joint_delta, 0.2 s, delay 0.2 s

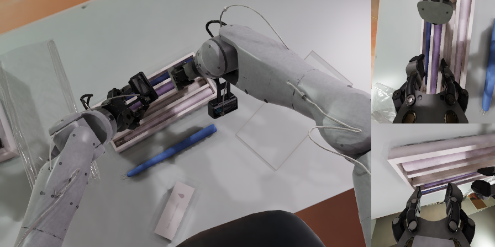R joints -3 -78 -31 -45 -141 -9 -40, 557 -78 45, 18 32 -93, -20 94 29, 61. L joints 44 -70 -38 -64 76 -34 -21, 531 45 49, 39 -57 -72, -92 -30 -26, 36. Camera 192 33 1288, 20 -6 -98, -29 -96 0

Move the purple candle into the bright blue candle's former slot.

R497490500502500494504499 L498495504512506501509499
